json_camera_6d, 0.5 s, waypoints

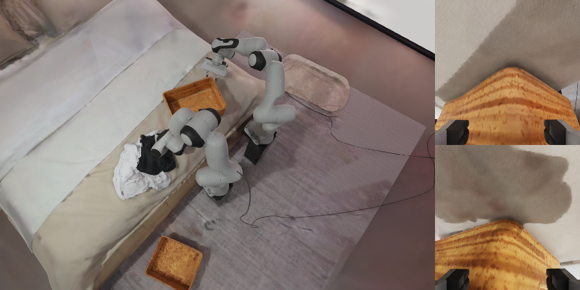R -297 -98 1584, 25 -52 82, -97 -17 18, 67. L -45 -523 1750, -36 91 21, 92 38 -8, 65. Camera 2010, 0 -35 -94
{"right": {"position": [-0.297, -0.098, 1.584], "rotation": [-0.046, 0.835, 0.549, -0.968, -0.174, 0.182], "gripper": 0.067}, "left": {"position": [-0.045, -0.523, 1.750], "rotation": [0.150, -0.168, 0.974, 0.922, 0.379, -0.076], "gripper": 0.065}}

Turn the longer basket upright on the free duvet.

{"right": {"position": [-0.296, -0.098, 1.491], "rotation": [-0.032, 0.842, 0.538, -0.968, -0.161, 0.194], "gripper": 0.078}, "left": {"position": [-0.031, -0.569, 1.678], "rotation": [0.159, -0.157, 0.975, 0.921, 0.380, -0.089], "gripper": 0.078}}
